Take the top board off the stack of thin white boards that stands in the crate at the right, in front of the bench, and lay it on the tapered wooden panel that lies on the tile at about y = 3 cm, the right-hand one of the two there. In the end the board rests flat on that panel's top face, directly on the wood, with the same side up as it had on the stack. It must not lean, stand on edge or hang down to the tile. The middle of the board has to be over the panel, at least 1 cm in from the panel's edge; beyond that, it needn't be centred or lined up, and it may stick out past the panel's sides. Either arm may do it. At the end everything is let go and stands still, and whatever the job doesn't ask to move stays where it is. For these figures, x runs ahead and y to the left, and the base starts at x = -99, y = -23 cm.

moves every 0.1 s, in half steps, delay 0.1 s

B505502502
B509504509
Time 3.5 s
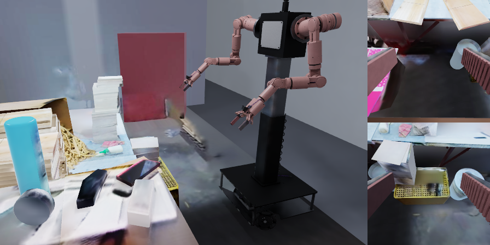C520 R492629811430567476466499594081e610574856 L567630597431567474467502594081e688573635 E500545

R497498501 B514505514
B517507516
B518507518
B518507519
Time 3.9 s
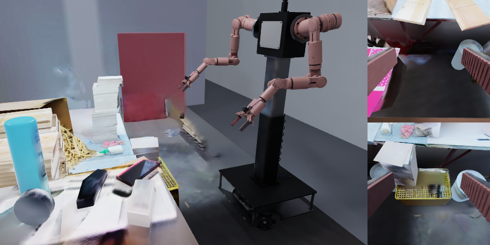C520 R488629805431567474464499593081e606574852 L568630593431567473464502593081e688573634 E500545

B518507519
B518507519
B518507519
B518507519
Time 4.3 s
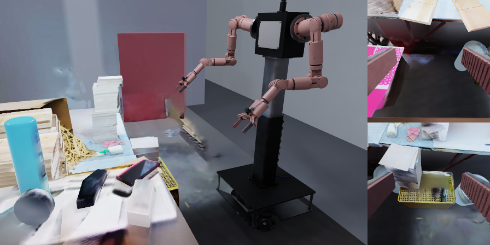C520 R482629795432567471460499592081e598574847 L570630586432567470461501592081e689573631 E500545

B518507519
B518507519
B518507519
B518507519
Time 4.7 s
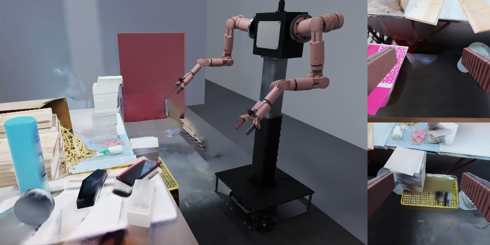C520 R477629785433567469457499590081e591574841 L572630579434567468458501591081e689573629 E500545

B518507519
B518507518
B518507518
B518507518
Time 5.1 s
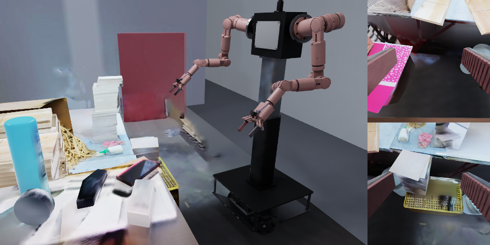C520 R472629775434567466454499589081e584574835 L575630573435567465454501589081e690573627 E500545

B518507519
B518507519
B518507519
B518507519
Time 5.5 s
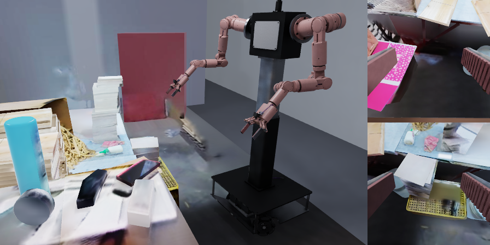C520 R468629764435567464450499587081e578574829 L578630566436567463451501587081e691573624 E500545

B518507519
B518507519
B518507519
B518507519
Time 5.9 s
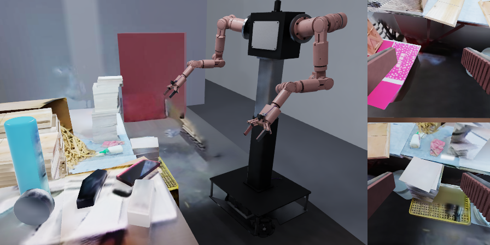C520 R464629754437567462447499585081e571574822 L581630560437567461448501585081e692573622 E500545

B519507519
B519507518
B519507519
B518507519
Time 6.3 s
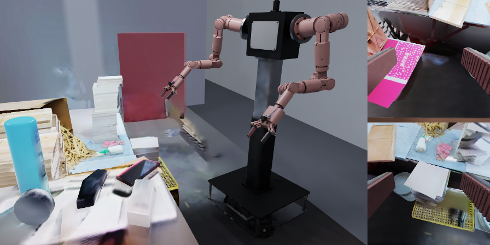C520 R460629743438567459444499583081e565574815 L584630553439567458445501583081e693573620 E500545

B518507519
B518507519
B518507519
B518507518
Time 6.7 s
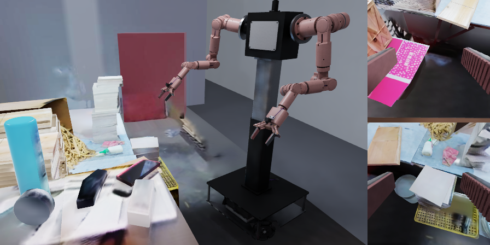C520 R456629732440567457441499581081e559574808 L588630547441567456442501581081e694573618 E500545

B518507518
B518506519
B518506519
B518506519
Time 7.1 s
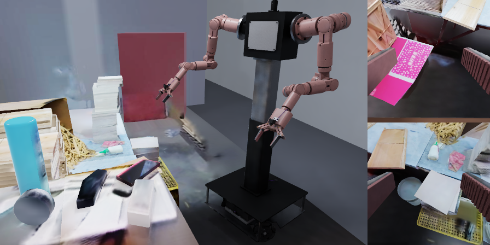C520 R454629721441567455438499579081e553574801 L591630541442567454439501579081e695573616 E500545

B518507519
B518507518
B518507518
B518507519
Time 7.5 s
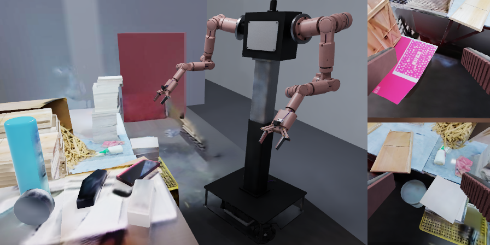C520 R451629711443567453435499576081e548574794 L595630536444567452436501577081e696573614 E500545

B518507519
B519507519
B519506519
B519506519
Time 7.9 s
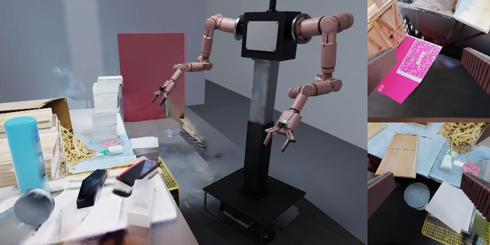C520 R449629699445567451433499574081e542574786 L600630530446567450433501575081e697573611 E500545

B518506519
B518507519
B518507519
B514505513
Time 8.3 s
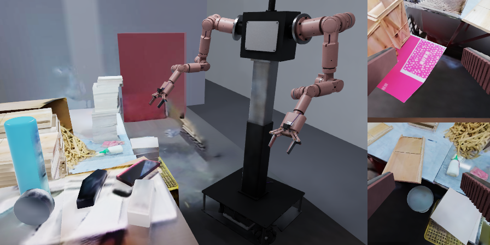C520 R447629688446567449430499571081e538574779 L604630524448567448431501572081e698573610 E500545

B509503508
hold
hold
hold
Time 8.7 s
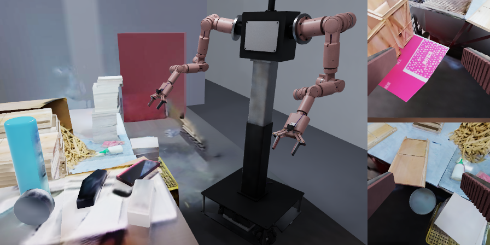C520 R447629683447567448429499570081e536574775 L606630522448567447429501571081e699573609 E500545

hold
R503492506504498507500
R506486511508496514500
R514476520517494526500
R520466528522492534500
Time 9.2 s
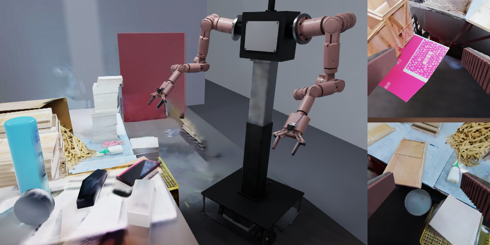C520 R447625686441564452428484568081e541574776 L606630522448567447429501571081e699573609 E500545

R524462535525490540500
R525460540528488545500
R528460537528488545500
R529460538529488544500
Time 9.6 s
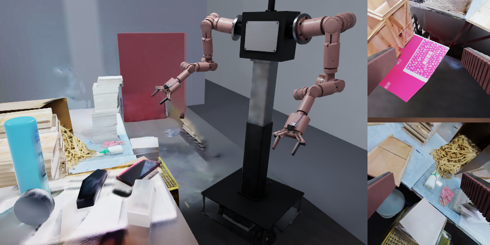C520 R452616694425550458435447554081e557572780 L606630522448567447429501571081e699573609 E500545

R528460540529488544500
R527460538529488544500
R528460540529490544500
R528460540527490544500
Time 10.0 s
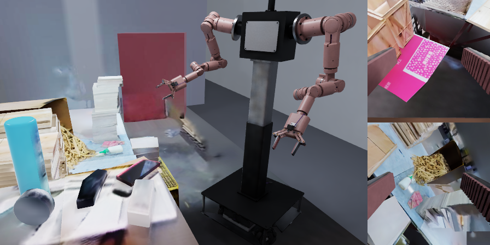C520 R458605701414530459455417533081e575567779 L606630522448567447429501571081e699573609 E500545

R527464541528490543500
R527462541529490544500
R525466540528492540500
R522470537524492535500
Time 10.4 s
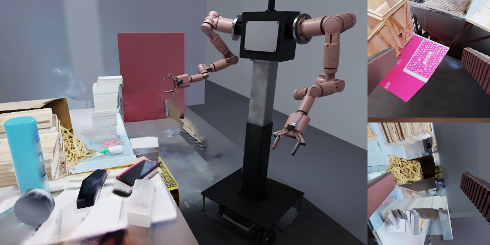C520 R463595709411508455486402510081e590560771 L606630522448567447429501571081e699573609 E500545

R514478528517494526500e504496510
R508486517511496517500e497502528
R506494506506498509500
hold
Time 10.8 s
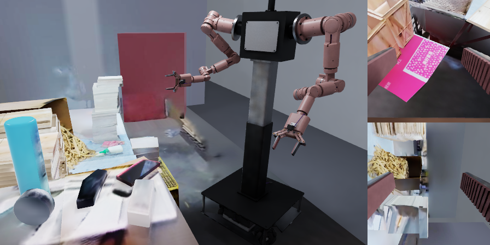C520 R466592713412500452500400500081e593559770 L606630522448567447429501571081e699573609 E500545

hold
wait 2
R500514500e499514504 L500514500e500514500
R499528501e499528504 L500528500e500528500
R500536500e497534500 L500536500e500532500
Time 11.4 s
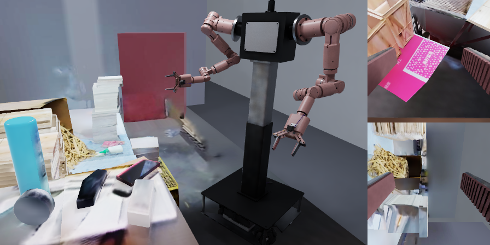C520 R466595713412500453500400500081e593561770 L606632522448567447429501571081e699576609 E500545

R500534500e500534500 L500534500e500532500
R500534500e500536500 L500534500e500536500
R500534500e500536500 L500534500e500536500
R500536500e500536500 L500536500e500534500
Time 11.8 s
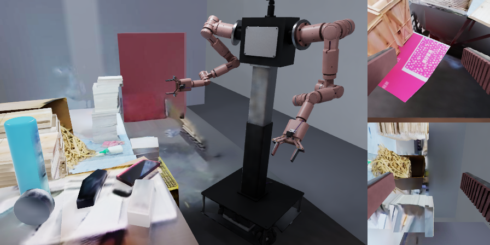C520 R466602713412500453500400500081e593568770 L606639522448567447429501571081e699583609 E500545

R500536500e499534499 L500536500e500534500
R500536500e500536500 L500536500e500534500
R500536500e500536500 L500534500e500536500
R500536500e500536500 L500534500e500536500
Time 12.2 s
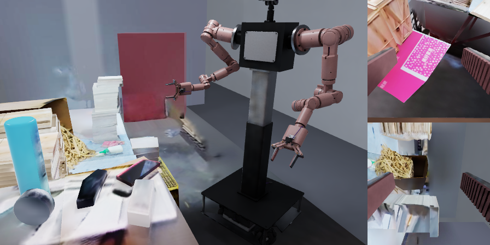C520 R466609713412500453500400500081e593575770 L606646522448567447429501571081e699590609 E500545

R500536500e500536500 L500536500e500536500
R500534500e500534500 L500536500e500534500
R500534500e500534500 L500536500e500534500
R500536500e500536500 L500534500e500536500
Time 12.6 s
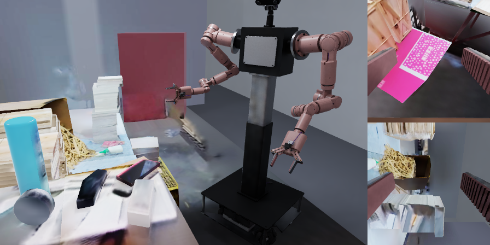C520 R466616713412500453500400500081e593582770 L606653522448567447429501571081e699597609 E500545

R500536500e500536500 L500534500e500536500
R500536500e500536500 L500536500e500536500
R500534500e500534500 L500536500e500534500
R500536500e500534500 L500536500e500534500
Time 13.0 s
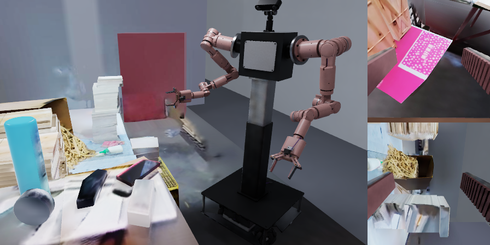C520 R466623713412500453500400500081e593589770 L606660522448567447429501571081e699604609 E500545

R500536500e500536500 L500534500e500536500
R500536500e500536500 L500536500e500536500
R500536500e500536500 L500536500e500536500
R500534500e500534500 L500536500e500536500
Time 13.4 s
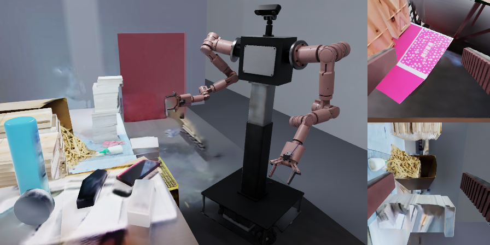C520 R466630713412500453500400500081e593596770 L606667522448567447429501571081e699611609 E500545

R500534500e500534500 L500536500e500534500
R500536500e500536500 L500536500e500534500
R500536500e500536500 L500534500e500536500
R500536500e500536500 L500534500e500536500
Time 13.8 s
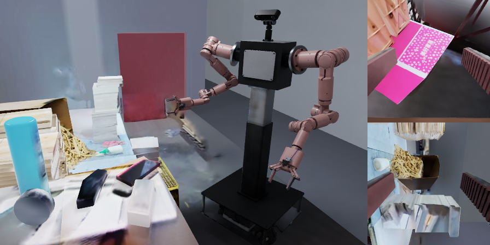C520 R466637713412500453500400500081e593603770 L606674522448567447429501571081e699618609 E500545

R500536500e500536500 L501536499e500536500
R500534500e500534500 L500536500e500536500
R500534500e500534500 L500536500e500534500
R501536501e500534500 L500536500e500534500
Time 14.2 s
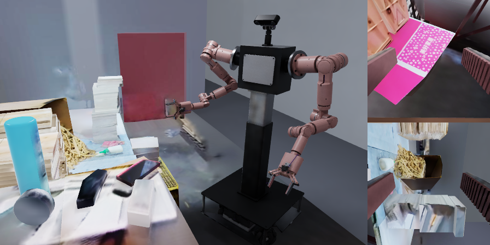C520 R466644713412500453500400500081e593610770 L606681522448567447429501571081e699625609 E500545

R500536500e500536500 L500534500e500536500
R500536500e500536500 L500534500e500536500
R500536500e500536500 L500536500e500536500
R500536500e500536500 L500536500e500536500
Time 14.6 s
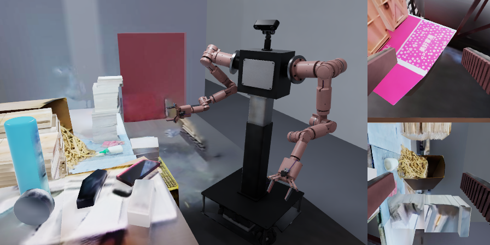C520 R466651713412500453500400500081e593617770 L606688522448568447429501571081e699632609 E500545

R500534500e500536500 L500536500e500534500
R500534500e500534500 L500536500e500534500
R500536500e499536499 L500534500e500536500
R500536500e500536500 L500534500e500536500
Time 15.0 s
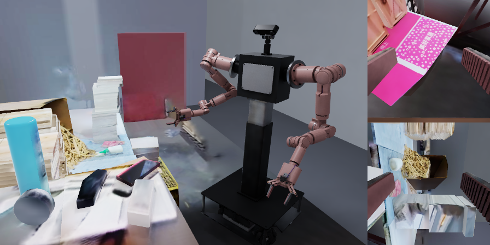C520 R466658713412500453500400500081e593624770 L606695522448567447429501571081e699639609 E500545

R500536500e500536500 L500536500e500536500
R500536500e500536500 L500536500e500534500
R500534500e500534500 L500536500e500534500
R500534500e500534500 L500536500e500534500
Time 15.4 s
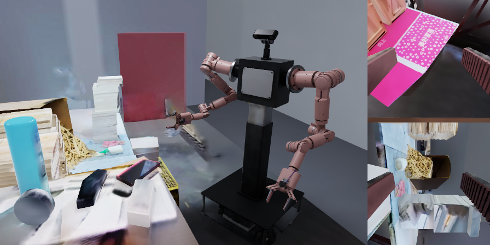C520 R466665713412500453500400500081e593631770 L606702522448567447429501571081e699646609 E500545

R500536500e500536500 L500534500e500536500
R500536500e500536500 L500534500e500536500
R500536500e500536500 L500536500e500536500
R500536500e500536500 L500536500e500536500
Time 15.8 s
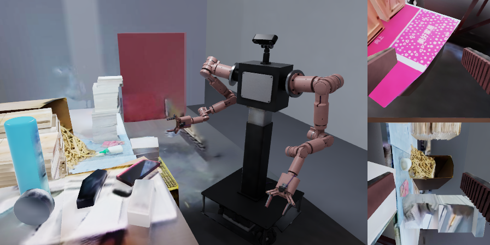C520 R466672713412500453500400500081e593638770 L606709522448567447429501571081e699653609 E500545

R500536500e500536500 L500536500e500536500
R500534500e500534500 L500534500e500534500
R500534500e500534500 L500534500e500534500
R500536500e500536500 L500536500e500536500
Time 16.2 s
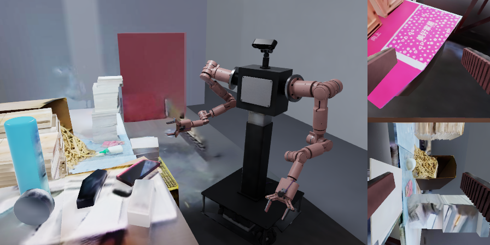C520 R466679713412500453500400500081e593645770 L606716522448567447429501571081e699660609 E500545

R500536500e500536500 L500536500e500536500
R500536500e500536500 L500536500e500534500
R500524500e500524500 L500522500e500522500
R500510500e500512500 L500512500e500512500
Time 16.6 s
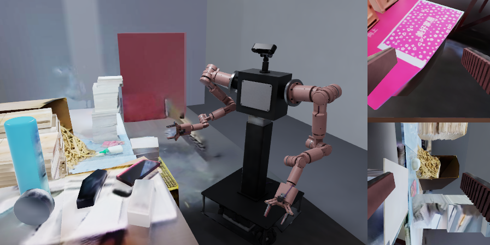C520 R466685713412501453499400500081e593651770 L606723522449568447429501571081e699665609 E500545

R500504500e501506499 L500506500e500508500
R500506500e501508499 L500506500e500510500
R500506500e503510500 L500506500e501512499
R500506500e500508500 L500506500e500508500
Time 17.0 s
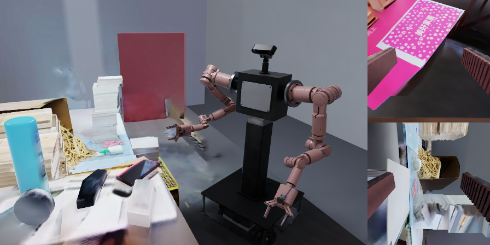C520 R466686713412500453500400500081e593652770 L606724522448568447429501571081e699666609 E500545

R500506500e500506500 L500506500e500506500
R500506500e500508500 L500506500e500508500
R500506500e503510500 L500506500e500510500
R500506500e503510500 L500504500e501512499
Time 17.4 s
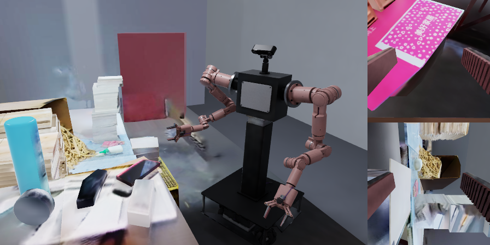C520 R466687713412500453500400500081e593653770 L606725522448568447429501571081e699667609 E500545

R500506500e500508500 L500506500e501508499
R500504500e500506500 L500506500e500506500
R500506500e500508500 L501506499e500508500
R500506500e503510500 L500506500e500510500
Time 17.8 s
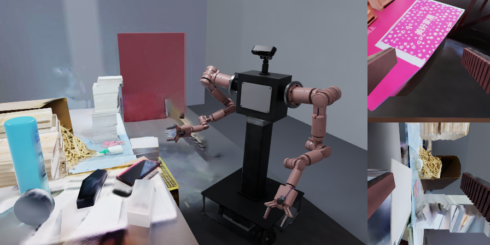C520 R466688713412500453500400500081e593654770 L606725522448567447429501571081e699668609 E500545

R500506500e503510500 L500506500e500512500
R500506500e500510500 L500506500e500510500
R500506500e500508500 L499506501e500508500
R500506500e500508500 L500506500e500508500
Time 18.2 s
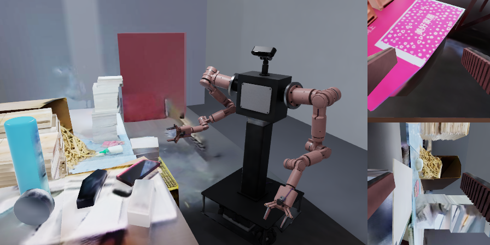C520 R466689713412500453500400500081e593655770 L606726522448567447429501571081e699670609 E500545

R500504500e503510500 L500504500e501510499
Re503508500 Le501510499
Re500504500 Le500504500
Re500502500 Le500500500
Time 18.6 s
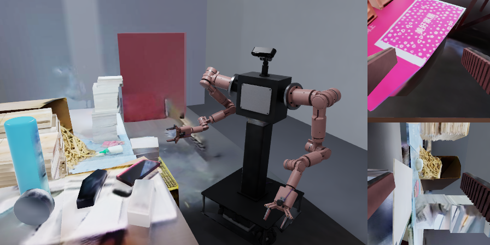C520 R465689713412500453500400500081e593656770 L606727522448567447429501571081e699670609 E500545

Re500502500 Le500500500
Re500502500 Le500500500
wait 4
R497516497500498500460
R496530496500498500460
R489550489500498500466
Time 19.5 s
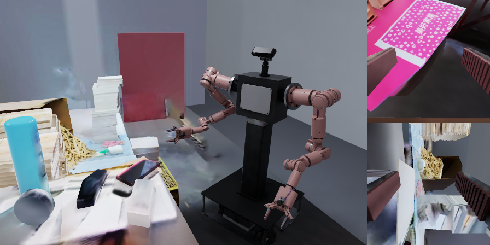C520 R465693713412500452500400500052e590658770 L606727522448567447429501571081e699670609 E500545

R483564480499498499484e453532496
R466556469e442536495
R451540459
R452520463
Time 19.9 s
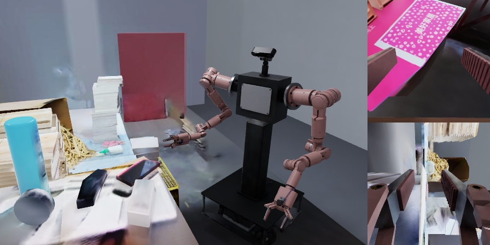C520 R459705707413501451499400501036e581663767 L606727522448567447429501571081e699670609 E500545

R458504472
R468500479
R477500486
R489500491e484506507
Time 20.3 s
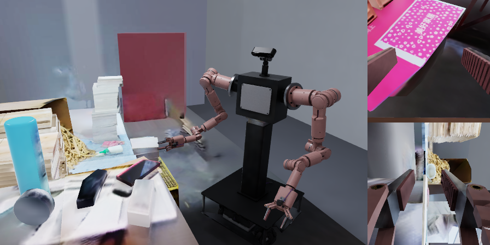C520 R452705702413500451499400501036e574667765 L606727522448567447429501571081e699670609 E500545

Re493504510
hold
hold
hold
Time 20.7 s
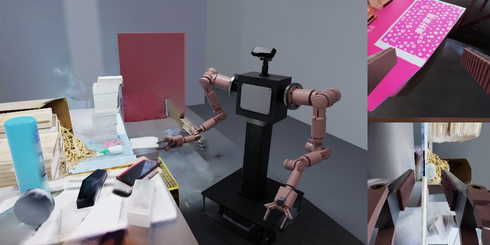C520 R451705702413500451499400501036e573667765 L606727522448567447429501571081e699670609 E500545

R500502500500500500464
R499502501500500500464
R500500500500500500477
hold
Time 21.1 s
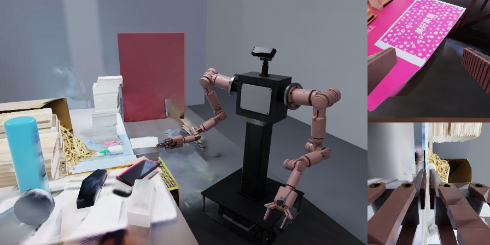C520 R451705702413500451499400501002e573667765 L606727522448567447429501571081e699670609 E500545

hold
hold
hold
R500486500
R500472500
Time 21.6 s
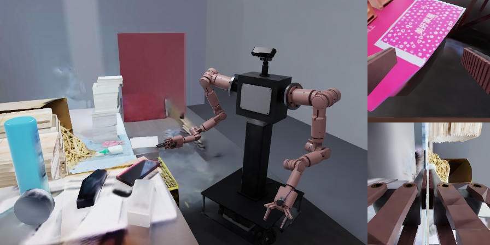C520 R451704702413501452499400501002e573667766 L606727522448567447429501571081e699670609 E500545

R500452500
R501436501
R503446500
R501462501
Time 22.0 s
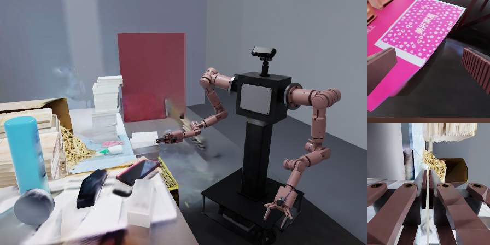C520 R451692702412500452499400501002e576666771 L606727522448567447429501571081e699670609 E500545

R500480500
hold
hold
hold
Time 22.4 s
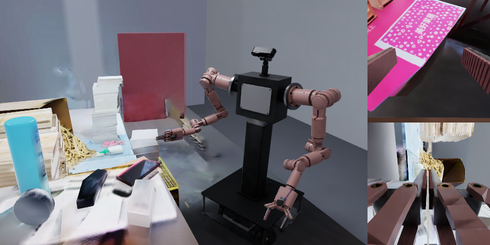C520 R451690702413500452499400501002e576665773 L606727522448567447429501571081e699670609 E500545

hold
R507498482500494500498
R513494462500490500498
R523488432501484501498
R530484405500476500498
R532484387499472501498
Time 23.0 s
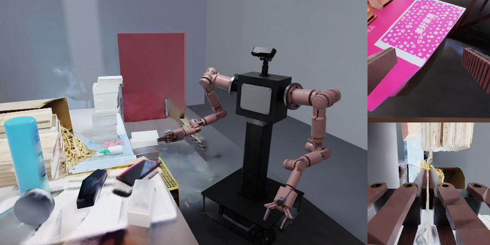C520 R456688688419501441498400501002e571667775 L606727522448567447429501571081e699670609 E500545

R532488379500470503498
R529492373499470501498
R525496374500470503498
R520504373501470501498
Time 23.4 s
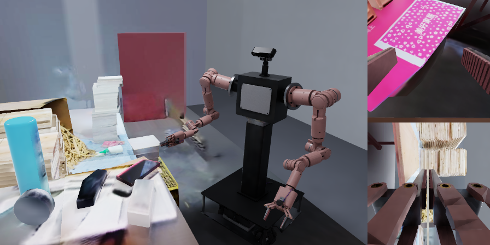C520 R462687661435500424499400501002e554670774 L606727522448567447429501571081e699670609 E500545

R515508373500470500498
R505514383500472500498
R498516390500474503498
R495514421500482503498
